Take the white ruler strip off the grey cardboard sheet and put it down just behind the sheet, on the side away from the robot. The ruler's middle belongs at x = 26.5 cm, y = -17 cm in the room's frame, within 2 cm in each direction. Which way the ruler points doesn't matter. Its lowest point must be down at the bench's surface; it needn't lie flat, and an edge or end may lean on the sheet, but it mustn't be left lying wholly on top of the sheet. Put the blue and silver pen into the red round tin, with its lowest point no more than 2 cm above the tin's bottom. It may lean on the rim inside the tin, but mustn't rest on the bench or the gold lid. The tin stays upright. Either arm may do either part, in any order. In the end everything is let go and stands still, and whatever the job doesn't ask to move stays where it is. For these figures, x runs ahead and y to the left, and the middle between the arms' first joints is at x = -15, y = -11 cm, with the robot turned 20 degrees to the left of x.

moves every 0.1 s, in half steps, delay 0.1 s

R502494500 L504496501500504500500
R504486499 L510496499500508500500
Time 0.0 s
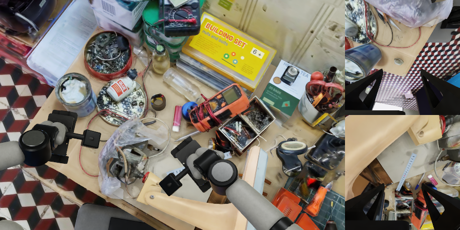C574 R517796298499600501437499578089e566708229 L428796317498600504484503401089e366709271

R510454497500498500485 L524480500502522502495
R514426496500496498485 L536470501505536503495
R524398498501496496475 L555462506507548505490e526462514
R525388494500494498483e475420455 L567460504509556507493e531460520
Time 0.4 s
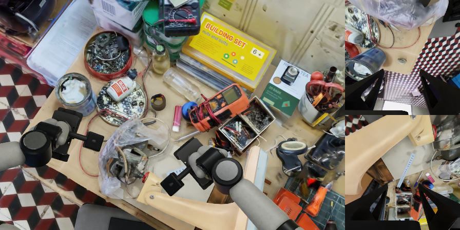C574 R518784297498600500435499576065e564701224 L433791318497600508463506407081e368706271

R546390485502494498481e468420438 L571462512511558506489
R566394484503496495490 L569468514511560506493
R591424472501498494494 L565486502507558509489
R603456458499498496500 L567492500507558509493
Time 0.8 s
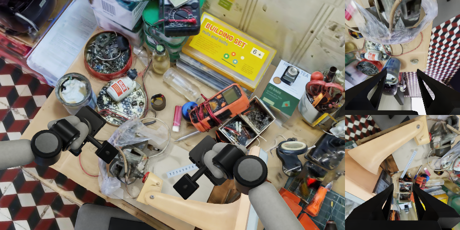C574 R528765293499600501430499572045e559688213 L447785320497599517429510430068e374701276

R602480454500500498500 L571494501509560509490e539486531
R593488458500500500500 L569498502509560509494e541486532
R570494467 L573496503511560506490
R557498473500500498500 L576496505511558506494
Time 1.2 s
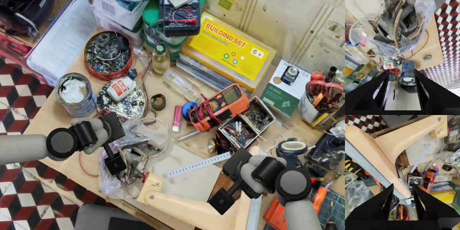C574 R546762285499600500430499571045e555683205 L460784321499597524406508466055e381700282

R530502483 L575498503509558507492
R519504489 L577498502509558507495
R507504495 L581498502511558504493
R507502495 L585498501509556505500
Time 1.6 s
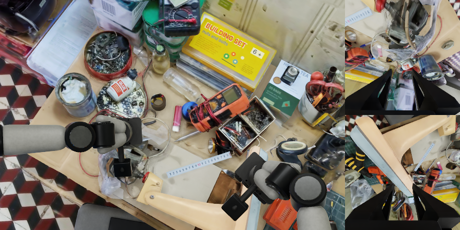C574 R549762284499600501429499570045e554682203 L474784322505595530400504506045e390702289

R505502495 L589498501509554507500
R505502495 L593498502509554507500
R505502495 L605500496507550505500
R503502495 L611500497507544503500
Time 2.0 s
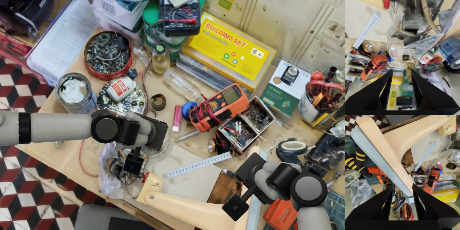C574 R549762284499600501429499570045e554682203 L492783324512594533409497541043e404705296

R504502497 L619524496504530501500
R504502497 L621550496502520502500
R504502497 L588582493498510502500
R504502497 L559596489496506501500
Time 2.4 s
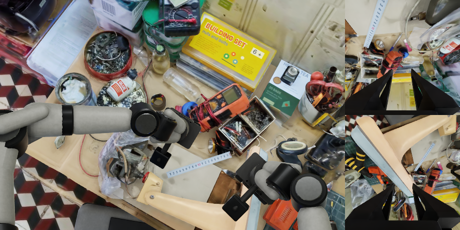C574 R549762283499600501429499570045e554682203 L513790327516592535416494554043e420712301

R504502497 L526588488
R504502497 L513568494
R504502497 L509536493
R504500497 L509518493
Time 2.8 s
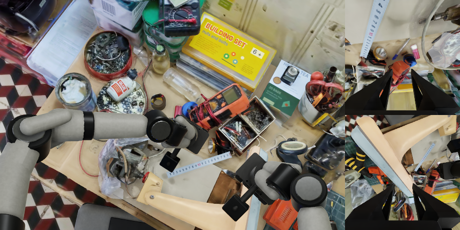C574 R550762283499600500429499570045e554682203 L515804327515593533416494554043e427720301

L507506493
L503506495
L503504495
L503504495
L503504493
L503504493
L503504493
L503504493
L503504493
L501504496
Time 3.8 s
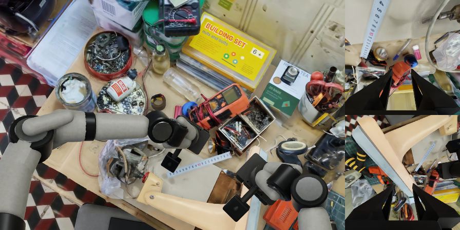C574 R550762283499600500429499570045e553682203 L516805326516593533416495554043e428721301

hold
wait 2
L502506498500498500500
L502510498500496500500
L502522500502488500504
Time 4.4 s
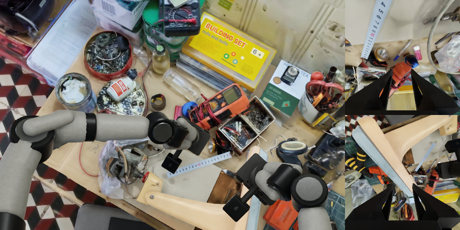C574 R550762283499600500429499570045e553682203 L517806325516593533416496553043e428723301

L502532502504482501500
L502540498505480503506
L503540495502480502505
L504540497502484500500
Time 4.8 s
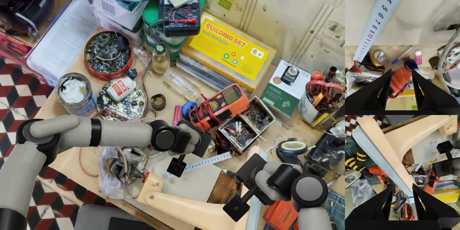C574 R550762283499600500429499570045e553682203 L517813326511592537409494541049e430728300

L500544502502488502500
L498540502500494502500
L500530502
L500516502
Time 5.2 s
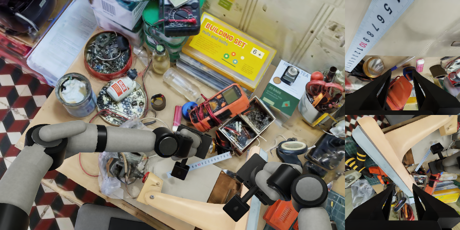C574 R550762283499600500429499570045e553682203 L517821326508592538407493536050e432733300

L500508500
hold
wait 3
L500506500
L502510502
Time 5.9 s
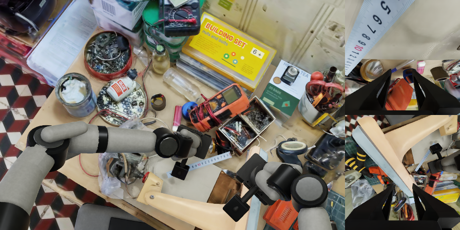C574 R550762283499600500429499570045e553682203 L517822327509592538407493536050e433734299

L502512502
L502508500
L500508500
L500510502
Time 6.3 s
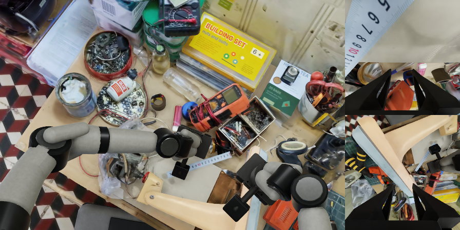C574 R550762283499600500429499570045e553682203 L518824327509592538407494536050e434735299

L499510504
L498510502
L498510502
L496510501
